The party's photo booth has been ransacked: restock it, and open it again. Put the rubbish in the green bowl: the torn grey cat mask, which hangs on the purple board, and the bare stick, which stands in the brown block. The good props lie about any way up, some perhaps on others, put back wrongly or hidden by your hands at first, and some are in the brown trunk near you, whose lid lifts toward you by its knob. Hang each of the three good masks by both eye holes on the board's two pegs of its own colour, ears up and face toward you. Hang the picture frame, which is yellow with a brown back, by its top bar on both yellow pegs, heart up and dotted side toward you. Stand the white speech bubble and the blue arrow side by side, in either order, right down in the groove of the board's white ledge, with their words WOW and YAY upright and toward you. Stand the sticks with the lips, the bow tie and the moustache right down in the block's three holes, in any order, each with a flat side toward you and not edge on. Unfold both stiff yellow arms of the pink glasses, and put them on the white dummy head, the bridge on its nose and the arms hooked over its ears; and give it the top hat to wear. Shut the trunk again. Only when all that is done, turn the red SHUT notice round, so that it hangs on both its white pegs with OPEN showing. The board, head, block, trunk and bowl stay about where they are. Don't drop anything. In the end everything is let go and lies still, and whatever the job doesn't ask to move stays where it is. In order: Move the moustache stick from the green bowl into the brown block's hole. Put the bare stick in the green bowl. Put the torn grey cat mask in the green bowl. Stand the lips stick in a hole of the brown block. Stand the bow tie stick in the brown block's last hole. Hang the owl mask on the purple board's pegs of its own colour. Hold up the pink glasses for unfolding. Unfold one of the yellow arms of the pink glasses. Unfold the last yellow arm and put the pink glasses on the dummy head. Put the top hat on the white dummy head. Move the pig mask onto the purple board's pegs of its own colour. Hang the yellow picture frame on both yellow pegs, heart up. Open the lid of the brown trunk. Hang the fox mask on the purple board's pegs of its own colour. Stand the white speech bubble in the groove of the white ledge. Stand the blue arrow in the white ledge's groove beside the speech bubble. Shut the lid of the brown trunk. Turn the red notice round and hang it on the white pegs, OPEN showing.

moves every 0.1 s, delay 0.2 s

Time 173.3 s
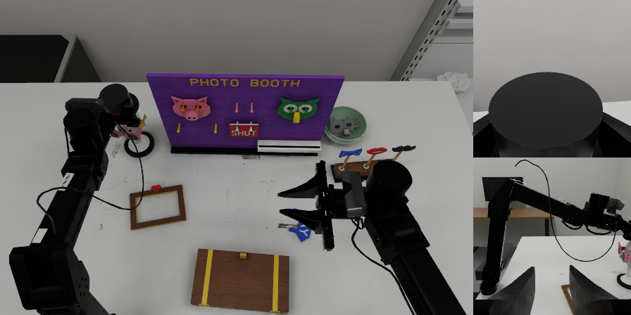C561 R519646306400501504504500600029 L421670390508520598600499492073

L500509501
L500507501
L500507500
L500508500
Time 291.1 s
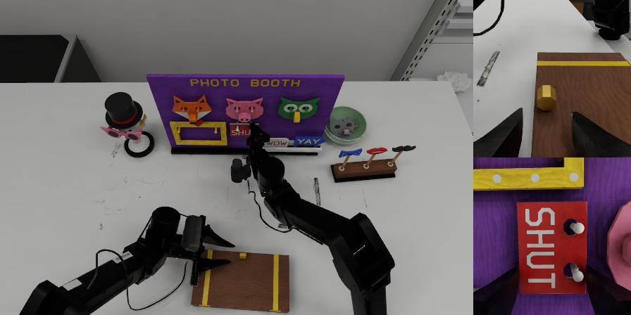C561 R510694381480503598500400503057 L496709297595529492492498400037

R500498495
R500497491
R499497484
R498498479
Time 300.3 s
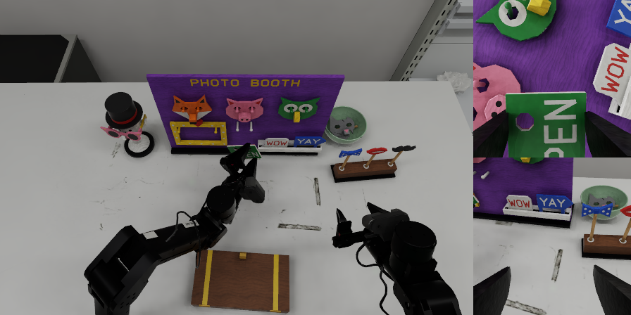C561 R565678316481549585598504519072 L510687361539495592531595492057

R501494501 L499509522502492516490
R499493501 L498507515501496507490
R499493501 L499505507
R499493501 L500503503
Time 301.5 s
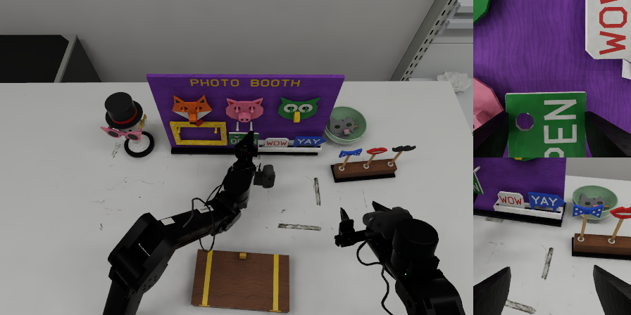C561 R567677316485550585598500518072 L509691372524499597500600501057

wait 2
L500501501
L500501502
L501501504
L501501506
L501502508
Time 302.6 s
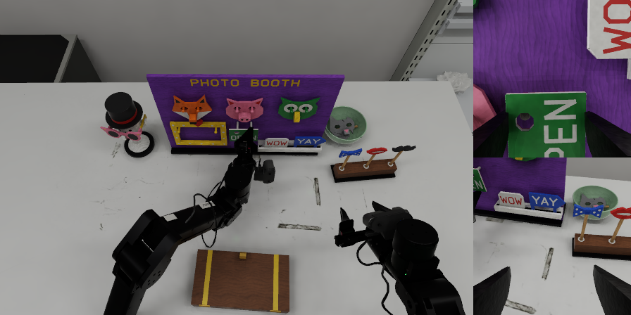C561 R567677316485550585598500518072 L509692376522498597501600502057

L501501507
L502502507
L501502507
L501503505
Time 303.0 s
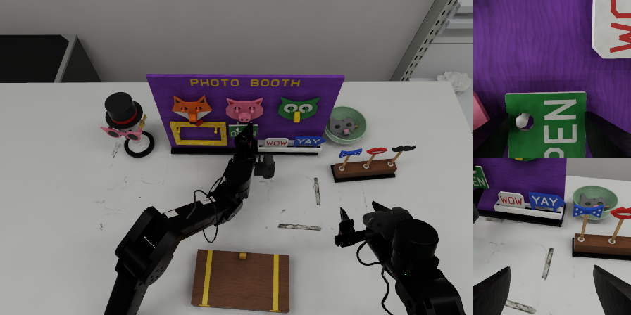C561 R567677316485550585598500518072 L509692379522498598501600502057

L501503504
L501502502
hold
hold
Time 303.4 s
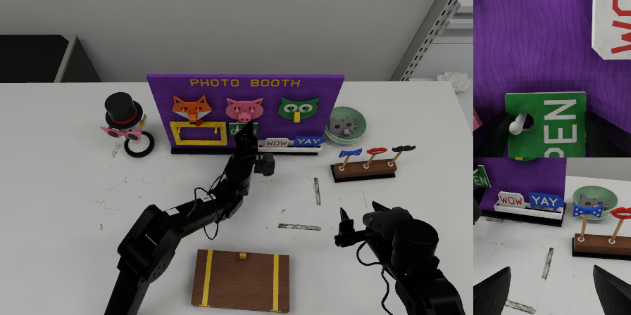C561 R567677316485550585598500518072 L509693382522498598501600502057

hold
L500501500500500501514
L500501500500500501513
L500501500500500500511
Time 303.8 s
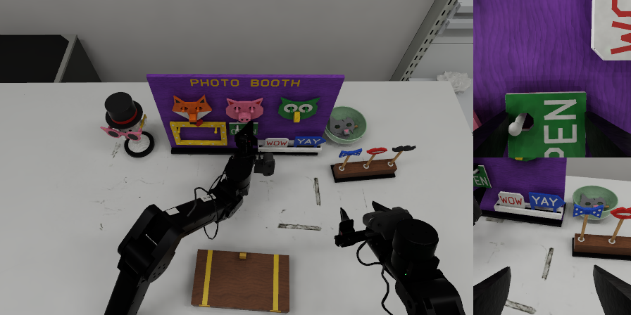C561 R567677316485550585598500518072 L510693382522498597501600502057

hold
hold
hold
hold
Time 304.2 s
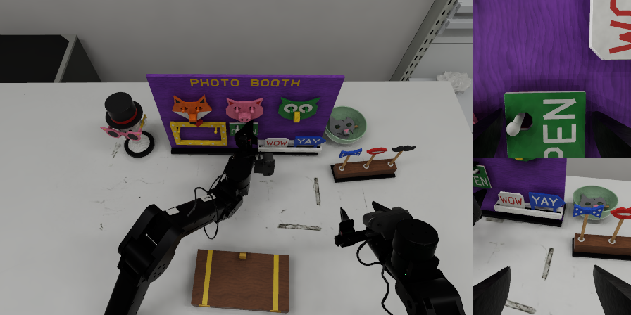C561 R567677316485550585598500518072 L509693382522498597501600501068

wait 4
L500500496
L499500492
L497498484
L495496477
L493496474
L495494473500500499500
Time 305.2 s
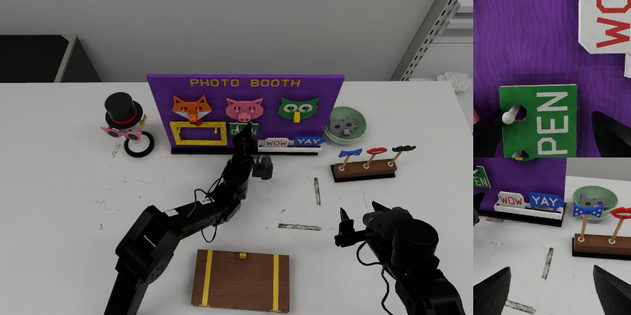C561 R567677316485550585598500518072 L508695378523499597500600501069

L495492480
L497492486
L498493493
L498493498
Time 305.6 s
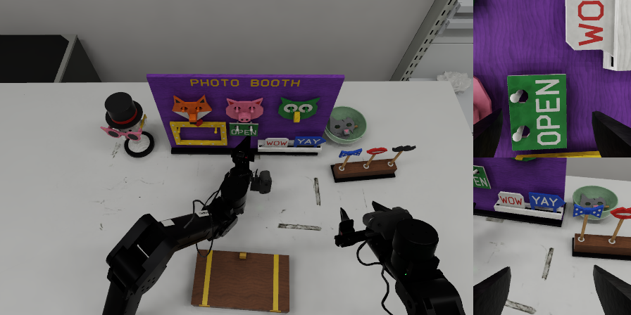C561 R567677316485550585598500518072 L507695369524500597499600500069

L499493499
L499493499
L499493499
L499493499
L500495499
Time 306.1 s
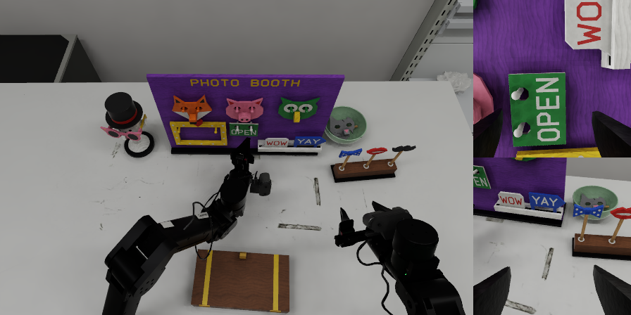C561 R567677316485550585598500518072 L507695368524500597499600500069

L500498500
hold
hold
hold
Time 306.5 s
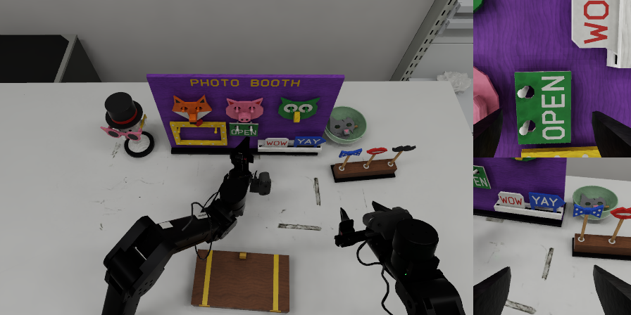C561 R567677316485550585598500518072 L507694368523500597500600500069

hold
hold
hold
hold
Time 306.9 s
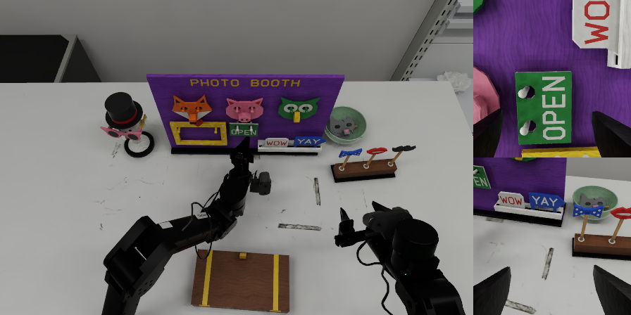C561 R567677316485550585598500518072 L507694368523499597500600500069

hold
hold
hold
hold
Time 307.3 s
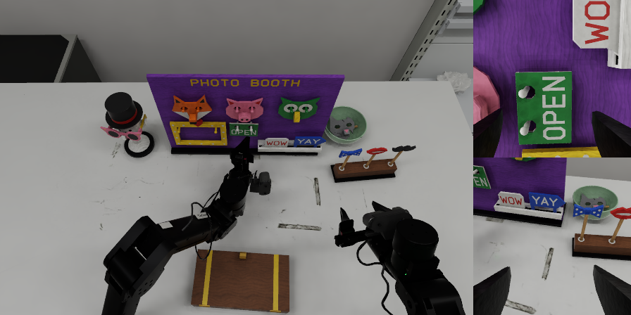C561 R567677316485550585598500518072 L507694368523499597500600501069

hold
hold
hold
hold
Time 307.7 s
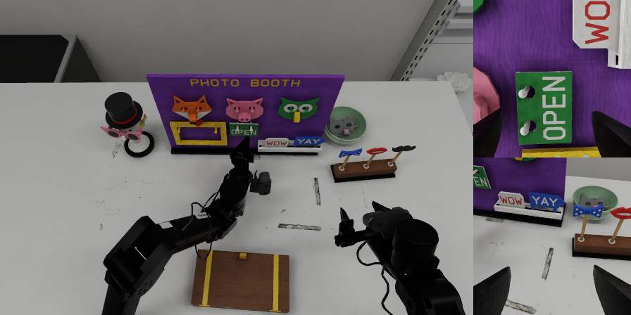C561 R567677316485550585598500518072 L507693368523499597500600501069

done
